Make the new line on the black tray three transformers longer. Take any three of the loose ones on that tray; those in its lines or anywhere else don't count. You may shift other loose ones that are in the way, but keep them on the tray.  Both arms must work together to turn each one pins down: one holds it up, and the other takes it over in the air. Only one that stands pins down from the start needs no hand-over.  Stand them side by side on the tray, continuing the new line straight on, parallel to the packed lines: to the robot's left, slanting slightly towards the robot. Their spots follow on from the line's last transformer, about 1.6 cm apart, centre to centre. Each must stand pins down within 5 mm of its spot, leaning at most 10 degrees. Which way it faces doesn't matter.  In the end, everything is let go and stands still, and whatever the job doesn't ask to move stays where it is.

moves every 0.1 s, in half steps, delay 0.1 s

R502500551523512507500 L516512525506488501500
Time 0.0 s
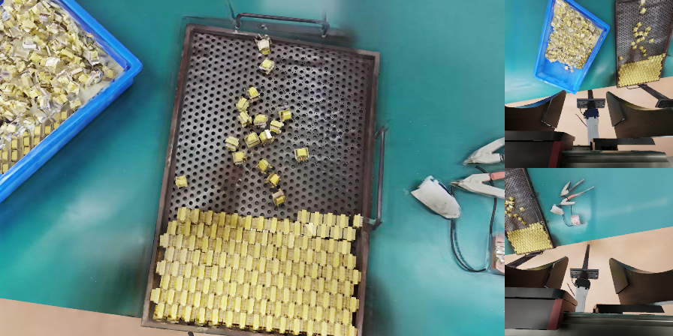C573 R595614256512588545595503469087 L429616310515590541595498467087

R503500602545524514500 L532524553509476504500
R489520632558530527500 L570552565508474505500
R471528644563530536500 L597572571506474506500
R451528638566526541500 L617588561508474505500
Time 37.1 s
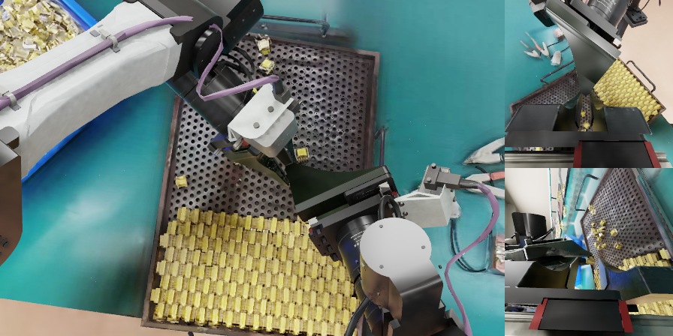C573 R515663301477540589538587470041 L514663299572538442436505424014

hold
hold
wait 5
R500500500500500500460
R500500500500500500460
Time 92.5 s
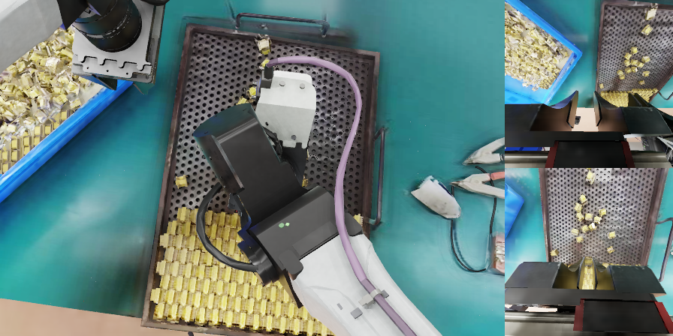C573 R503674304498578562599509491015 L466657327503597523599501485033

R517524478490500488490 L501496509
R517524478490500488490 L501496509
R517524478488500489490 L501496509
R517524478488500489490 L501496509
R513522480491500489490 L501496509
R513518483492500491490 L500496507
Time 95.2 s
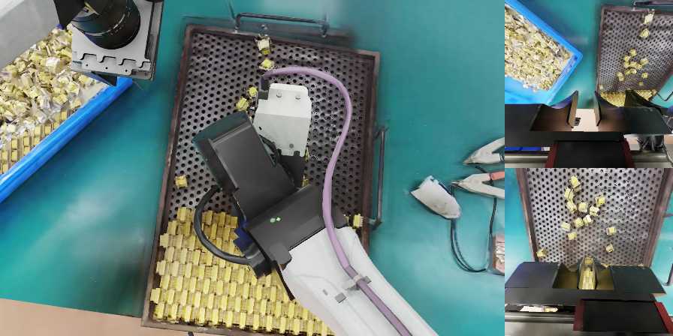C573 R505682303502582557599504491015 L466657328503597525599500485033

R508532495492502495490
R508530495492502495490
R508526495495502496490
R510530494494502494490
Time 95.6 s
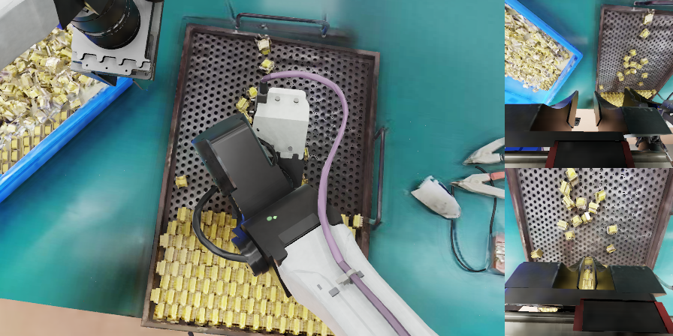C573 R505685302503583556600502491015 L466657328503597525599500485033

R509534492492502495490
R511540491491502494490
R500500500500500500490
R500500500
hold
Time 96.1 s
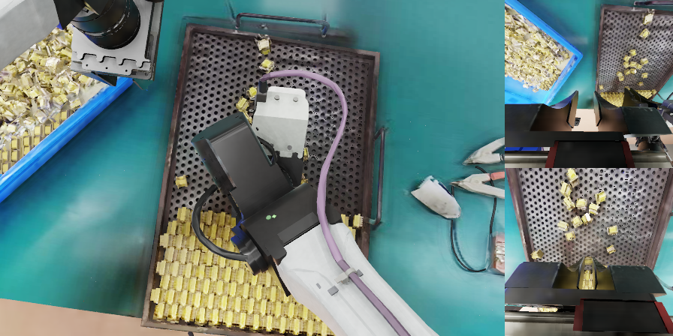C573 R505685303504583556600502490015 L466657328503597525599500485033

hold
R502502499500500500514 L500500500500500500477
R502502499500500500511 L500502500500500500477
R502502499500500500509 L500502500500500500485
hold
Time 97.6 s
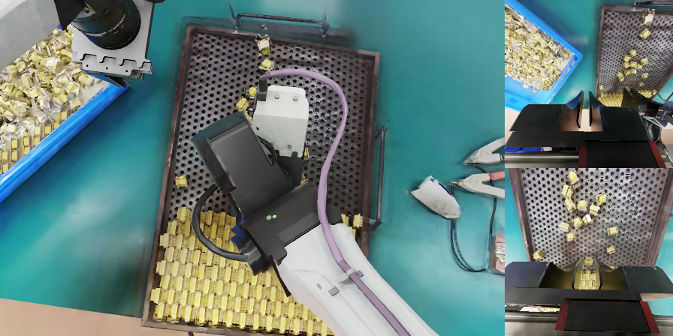C573 R504683303502582557599504491026 L466657329503597525599500486011

R552376529522522569500 L610554456477434475500
R594386532520532580500 L642578436467428474500
R626400515518536584500 L656604417459424476500
R627404502522534586500 L657618407451420479500
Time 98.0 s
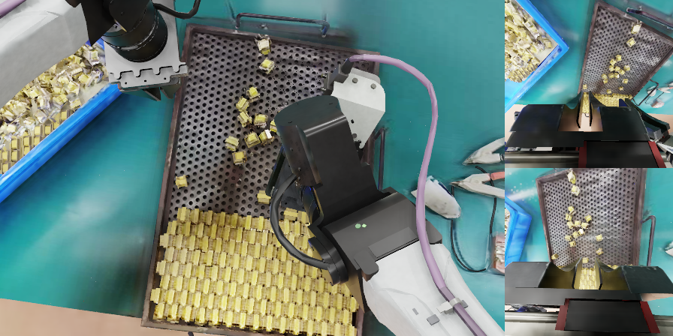C573 R517670306489576565593531479026 L478661324506597522599491512011

R612400478528528584500 L637616399452428488500
R600394467533524581500 L623612395456438495500
R589392453538520578500 L584582420466456498500
R585392444540516574500 L550556449476470499500
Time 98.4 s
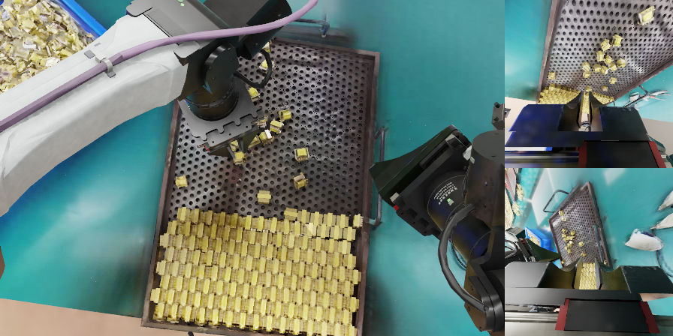C573 R542663301481565574569562463026 L498675311507599508591490541011

R584418423537518562500 L523534473481480500500
R587440409534520550500 L513528483484486501500
R547452437526510533500 L510528482485492502500
R511454472521500522500 L509528480485494502500
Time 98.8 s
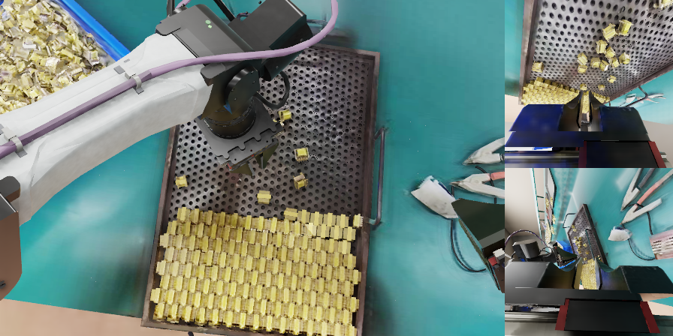C573 R561658288481550584542582461026 L502677308508600505587491549011

R481454500519490511500 L509528480485494502500
R479462501515490509500 L507528481485496502500
R485468498512492507500 L507528481485496502500
R486472497510494505500 L507528481485496502500
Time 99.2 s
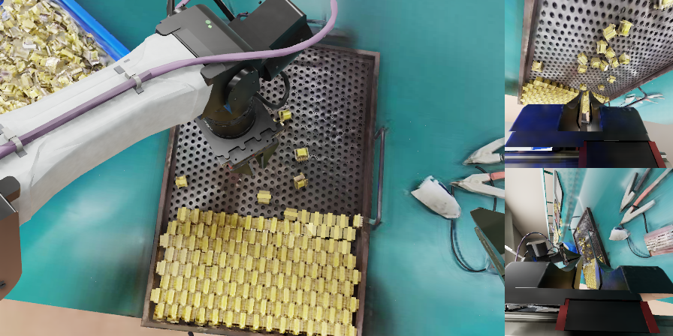C573 R563655287479545587538585464026 L502677308508600505587490549011

R486474497510494505500 L507528481485496502500
R488474496510494505500 L507528481485496502500
R488474496510494505500 L507528481485496502500
R488476496509494506500 L506524484487496501500
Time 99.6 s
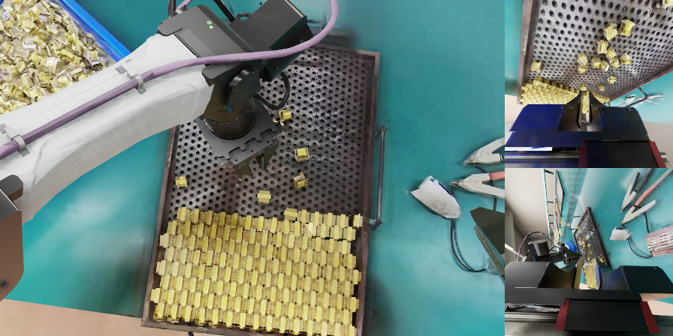C573 R562655287479545587538586465026 L502678308508600504586492550011

R488476496508494505500 L506512487491498501500
R488476496508494505500 L505498492
R488476496508494505500 L503494493
R488476496508494505500 L502496496
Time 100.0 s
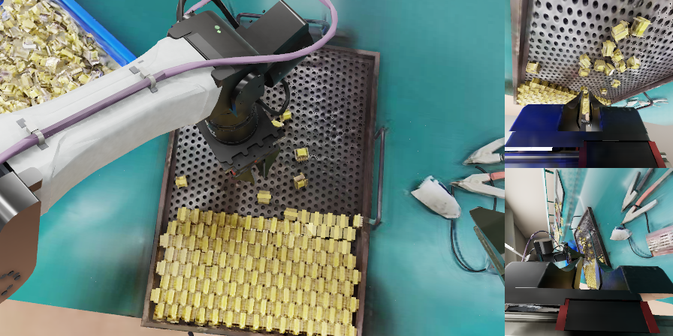C573 R562655287478545587538586465026 L502681307507600500586494551011

R488476496508494505500 L502496496
R491478496508496505500 L502496496
R493482497507498503500 L502496496
R497490499 L502496496
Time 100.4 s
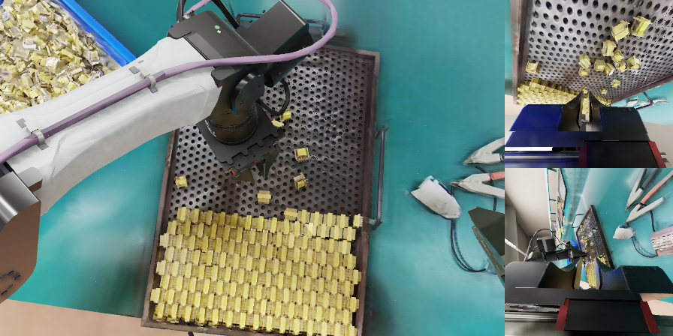C573 R561653287476543587537587468026 L502681307507600500586494551011

R499496498 L501496497
L500498496
L497500495
L497500495
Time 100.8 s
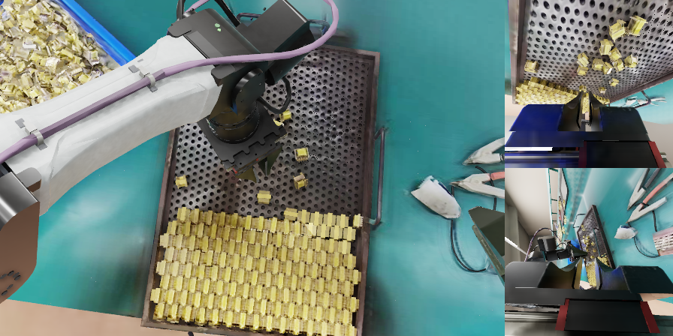C573 R561652287476542587537587468026 L503681307508600500585493552011

L497500495
L498500497
L498502497
L498500497
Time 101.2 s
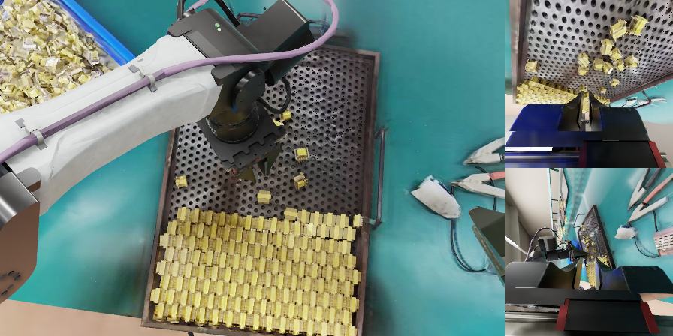C573 R561652286476542588537588469026 L503681307508600500585494552011

L498502497
L497508495498504501500
L497514495498510504500
L497514495498510504500
L497516495498510504500
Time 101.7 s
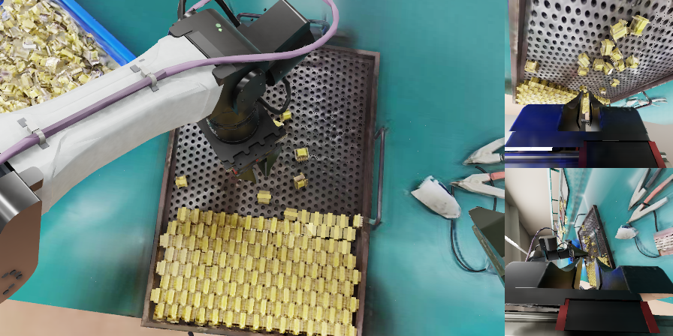C573 R561652286476541588537588469026 L503681307507600499586494551011

L493516493498508504500
L494512494498508504500
L493516493498506504500
L493520493496506505500
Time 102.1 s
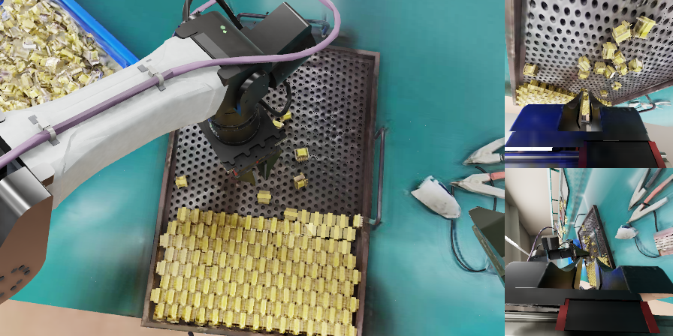C573 R561652286476541588537588469026 L502683306506600498586496551011

L493518493496506505500
L493520493496506505500
L493518493496506505500
L493514493498506504500
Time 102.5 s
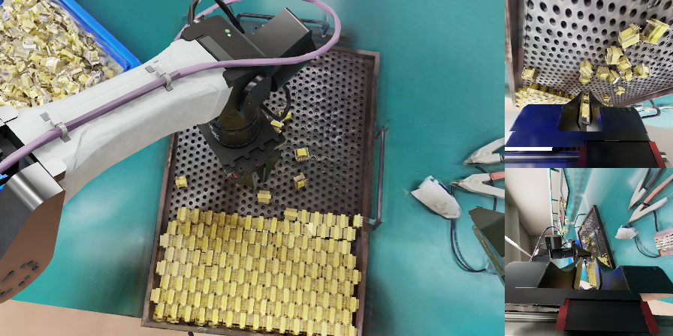C573 R561652286476541588537588469026 L502686306504600496586499551011

L494510494499506503500
L494506494499506503500
L494506494498506501500
L494506494498506501500
L494506494499506503500
L494506494499506503500
L494506494499506503500
L494506494499506503500
L494506494499506503500
L495506496499506503500
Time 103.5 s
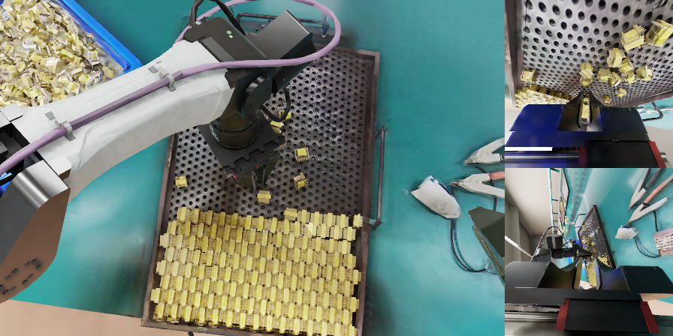C573 R561652286476541588537588469026 L502687306503600495586500550011

L495506496
L495504496
L498502497
L498500497
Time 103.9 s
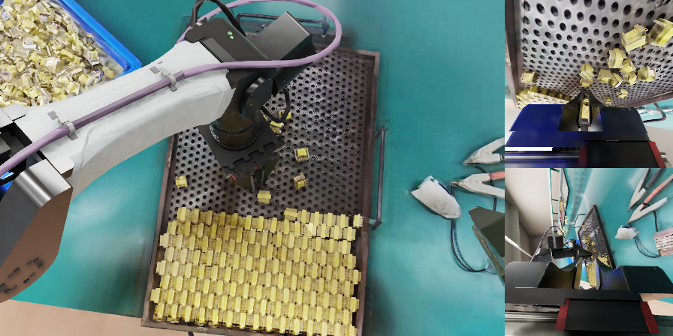C573 R561652286476541588537588469026 L501688306503600495587500549011

L498500497
L498500497
L498500497
L498500497
L498500497
L498500497
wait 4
L502500496
L506500494
L511500488
L515500483
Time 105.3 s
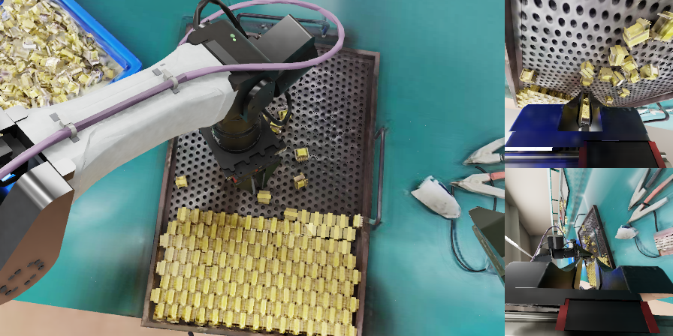C573 R561652286476541588537588469026 L502688304502600494588500548011

L519500481
L519500481500494500500
L519500481500492500500
L518500484500490500500
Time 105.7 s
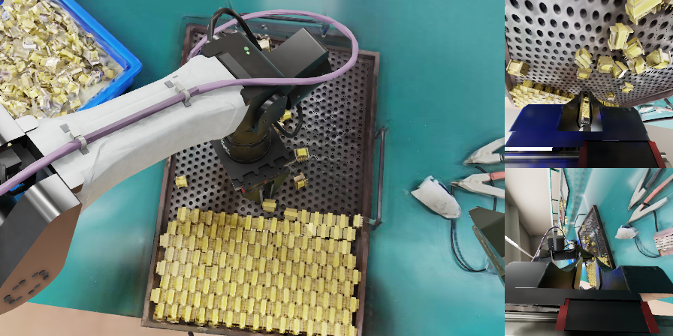C573 R561652286476541588537588469026 L505688301502600494589501545011

L515500483500496500500
L512500485500500500500
L508500490
L504500495
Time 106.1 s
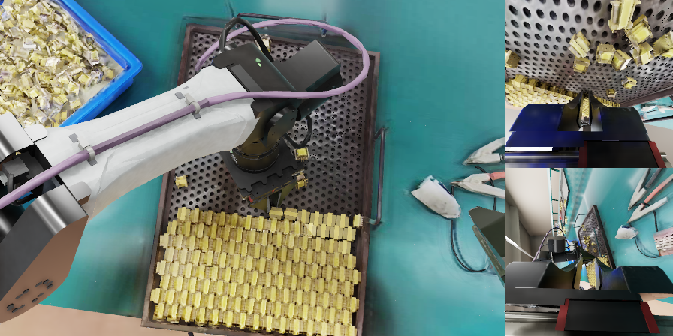C573 R561652286476541588537588469026 L506688298502600495589501545011

L504498495
L504500495
L504500495
L504498495
L504498495
L504498495
L504500495
L504498495
L504500495
L504500495
L504500495
L504500495
L504500495
L504500495
L502498496
L502498496
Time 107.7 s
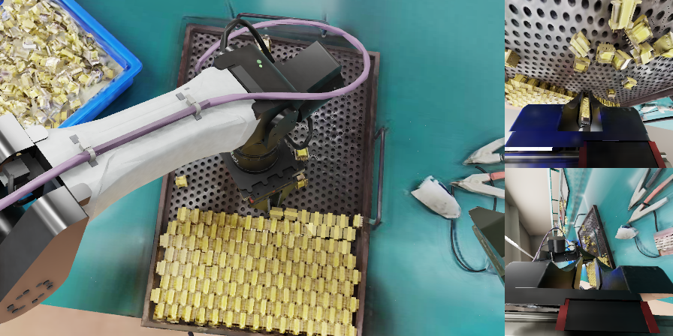C573 R561652286476541588537588469026 L506688298501600495589501546011

L502498496
L502498496
L502498496
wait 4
L496498505500498500500
L491498513
L492482521502494496500
L491466530506492494500
L494442535513502487500
L496418538520512483500
L485414540533548484500
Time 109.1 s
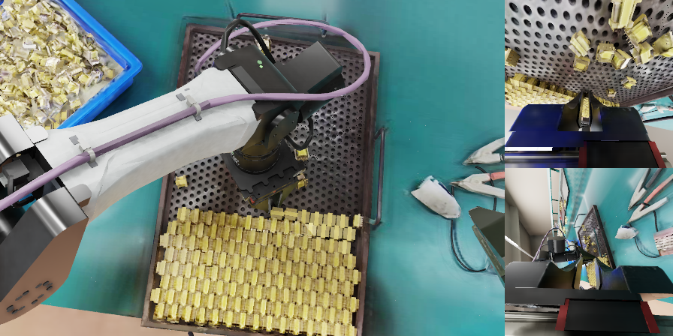C573 R561652286476541588537588469026 L507687299502600496589500545011

L472422542542580488500
L446454539546614502500
L433482543554636513500
L429488552557652523500
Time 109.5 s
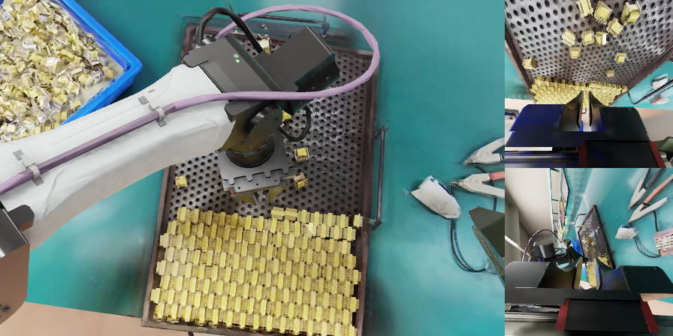C573 R561652286476541588537588469026 L502678298507600504599492509011

L433480559562658527500
L441468575562660530500
L444464583560660535500
L447478577551640539500
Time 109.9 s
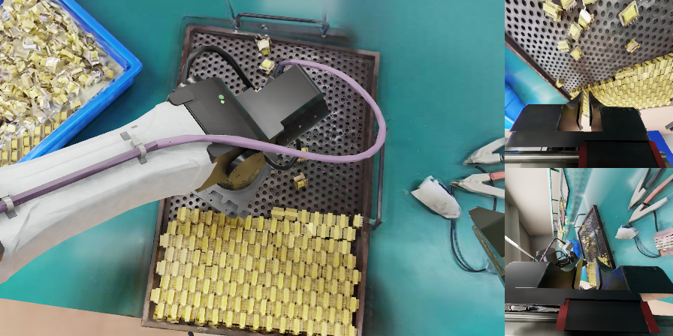C573 R561652286476541588537588469026 L491680298502598517577509437011

L447496562540622541500
L468494554533580529500
L487482554527546513500
L505468556526522500500
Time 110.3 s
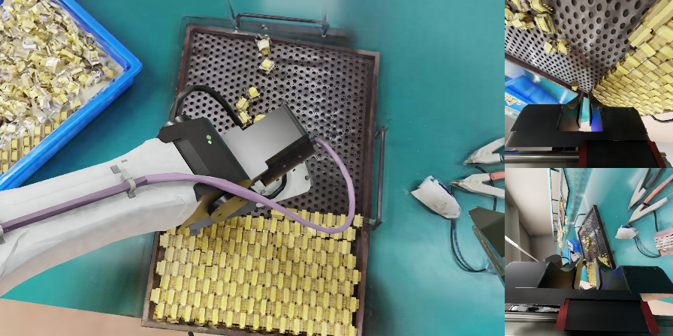C573 R561652286476541588537588469026 L482683299496597525528525407011

L507468552523510495500
L506468546522504493500
L504470543522502493500
L504470543522500493500
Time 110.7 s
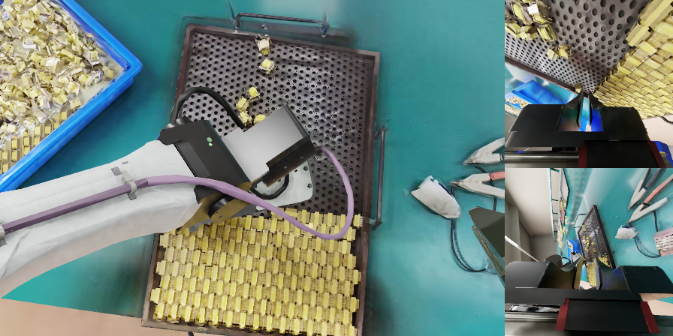C573 R561652286476541588537588469026 L483683301497596527521527406011

L502470541520500494500
L501470539519498493500
L501470539519498493500
L502470541519498493500
L503470538519498493500
L503470538519498493500
L502470541519498493500
L504470540519498493500
L504470540519498493500
L504470540519498493500
L504470540519498493500
L504470540519498493500
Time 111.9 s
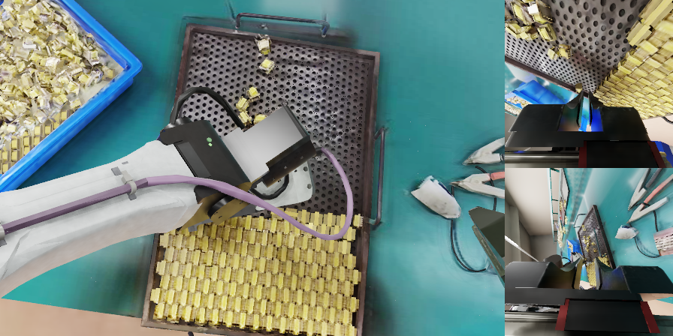C573 R561652286476541588537588469026 L483683301497596528520528406011

L502472537517498494500
L503480527513498494500
L498490520508498497500
L497498514
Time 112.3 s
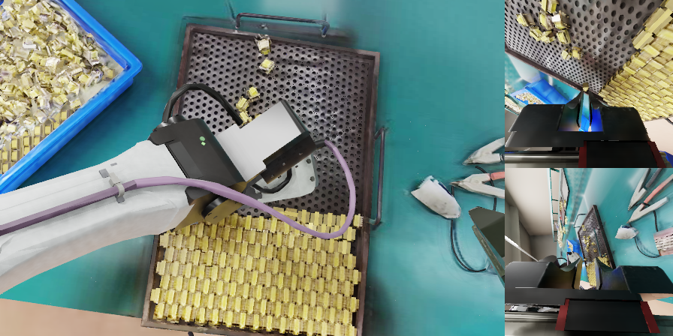C573 R561652286476541588537588469026 L484680304500594534520533408011

L495498510
L495500510
L495500510
L492504514502496499518
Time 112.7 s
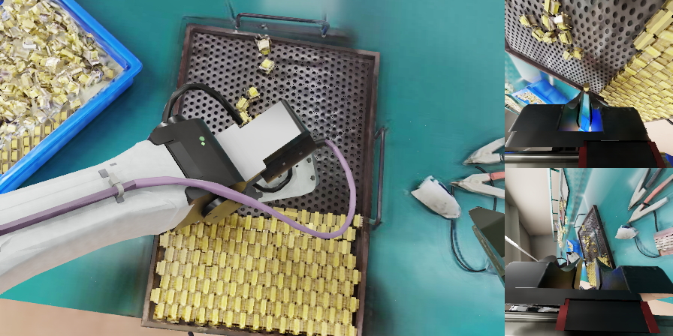C573 R561652286476541588537588469026 L484680304500594534520534408011

L490508518500494500518
L490510518500492500512
L491510515500494500500
L495510510
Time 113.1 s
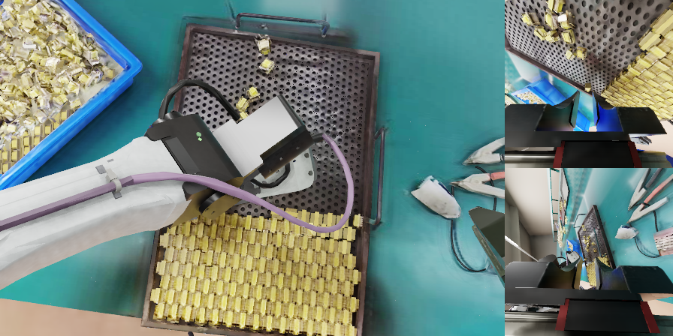C573 R561652286476541588537588469026 L483680305500594535521534408028

L495510508
L494510509
L494510509
L493510507
L493510507
L493510507
L493510507
L493510507
L494510506
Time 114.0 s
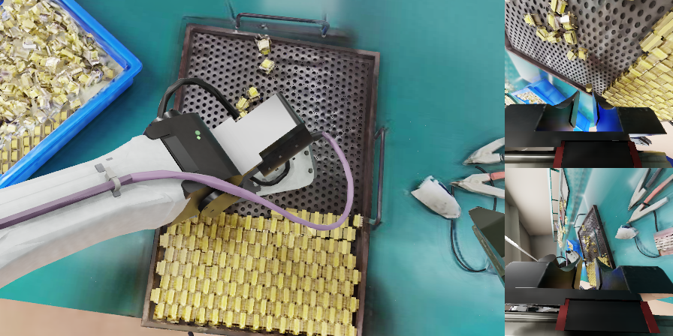C573 R561652286476541588537588469026 L483680306501594535522534409028

L495510503
L496510500
L497510499
L497510499
L497510499
L497510499
L497510499
L496510498
L496510498
L497510499
L497510499
L497510499
L497510499
L497510499
L498512497
L500514496498500504500
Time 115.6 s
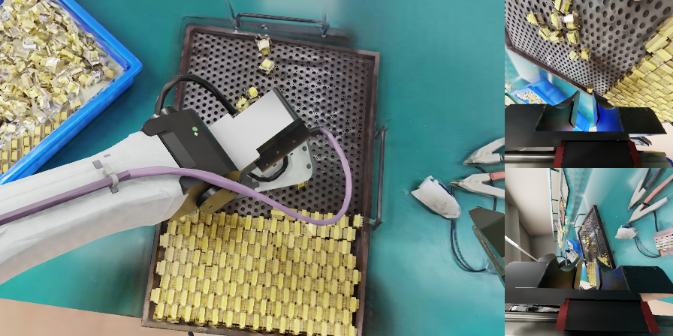C573 R561652286476541588537588469026 L483680307501594535523534409028

L498518494496500505500
L496520493495500508500
L496520493496500505500
L497518495496500505500
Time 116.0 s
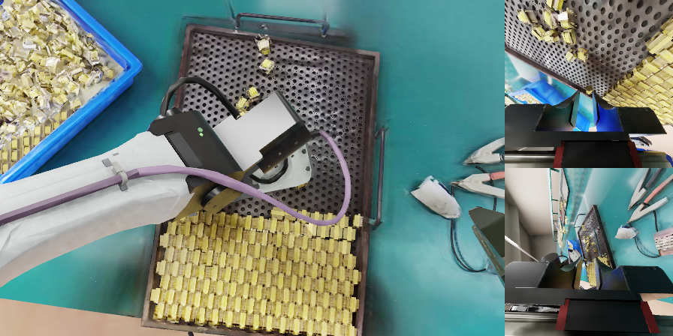C573 R561652286476541588537588469026 L482682307499594534522533408028

L496518493496500505500
L496520493496500505500
L496520493495500508500
L496520493495500508500
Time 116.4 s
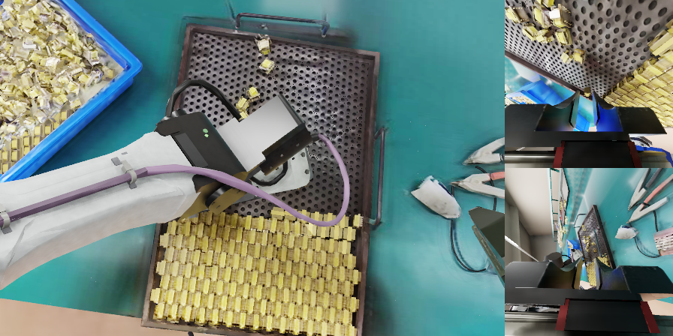C573 R561652286476541588537588469026 L482684306497594533522533408028

L496520493494500506500
L498510494
L501504497
hold
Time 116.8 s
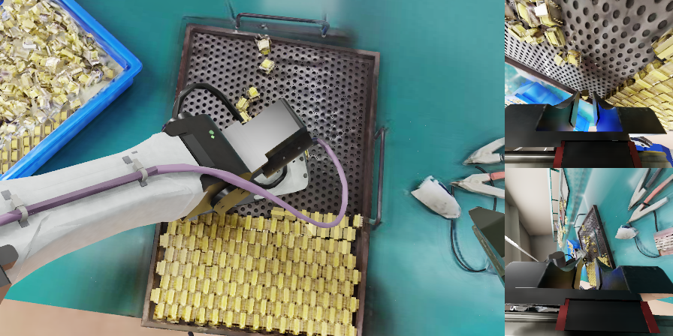C573 R561652286476541588537588469026 L481687306494595531521532407028

L502502496
L501502497
L501502497
L501502497
L501502497
L501502497
hold
hold
L503502498
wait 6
L500500500
hold
hold
hold
R500500500500500500515 L500500500500500500472
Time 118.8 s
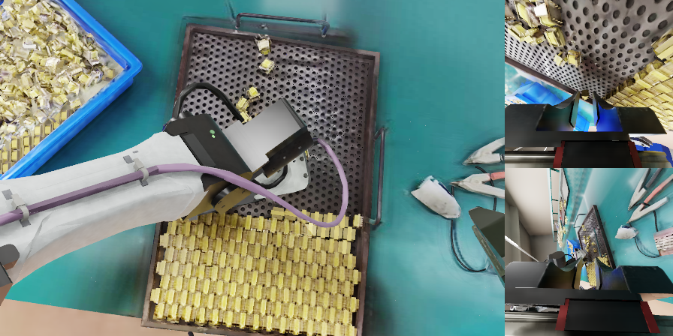C573 R561652286476541588537588469026 L481687306494595531521531407028

R500500500500500500515 L500500500500500500472
R500500500500500500510 L500498500502500499486
L501496502502500499488
L501496502502500499488
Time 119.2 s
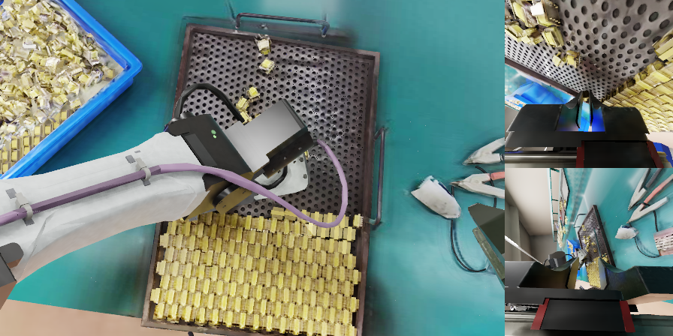C573 R561652286476541588537588469040 L481687306494595531521531407012

L500496500502500499488
L501496502
L501496502
L501496502
L501496502
L504484502504500495490
L508472505505500492490
L511452502508496486490
L515430502509492477490
L524422489504468465490
L530422476494448454490
L536440463475414450490
L536456453459390448490
